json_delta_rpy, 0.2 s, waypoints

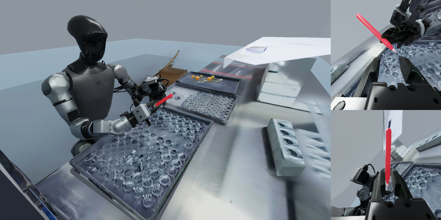R 334 61 233, 35 90 26, 66 -4 -75, 11. L 310 92 202, 61 -77 -20, -78 -55 -29, 40. Camera 641 -338 509, -48 71 -52, 82 57 0

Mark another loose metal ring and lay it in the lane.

{"right": {"position": {"x": 1.4, "y": -2.2, "z": 2.7}, "rotation": {"roll": 0.6, "pitch": 0.1, "yaw": -0.3}, "grip": 0.00}, "left": {"position": {"x": 44.1, "y": 14.3, "z": -59.5}, "rotation": {"roll": 9.6, "pitch": 15.7, "yaw": 6.3}, "grip": 0.00}}
